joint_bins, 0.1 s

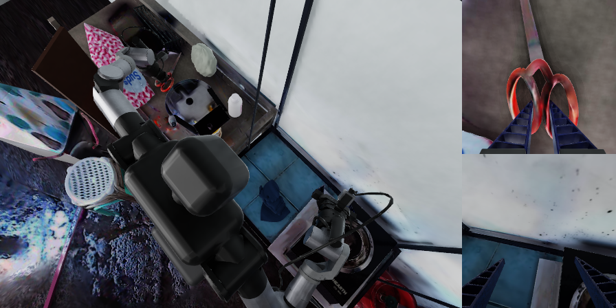R joints 2 -48 -14 -128 -51 60 -84, 437 -319 240, 79 21 -57, 25 -97 -1, 103. L joints -5 83 -26 -54 109 46 112, 268 669 75, 28 9 -95, 30 -95 0, 26. Camera 37 -144 1196, 20 22 -95, 75 -66 0

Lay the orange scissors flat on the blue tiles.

128 128 128 128 128 128 128 255 119 145 114 112 128 133 108 0
